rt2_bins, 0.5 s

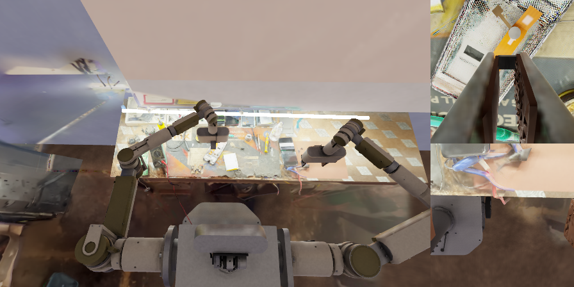R 385 -403 193, 1 -2 -100, 3 -100 2, 84. L 518 58 62, -1 0 -100, -4 100 0, 8. Camera 39 23 1314, 36 2 -93, 2 -100 -1

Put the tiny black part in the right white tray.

0 128 128 128 128 128 128 0 131 130 131 128 126 128 243
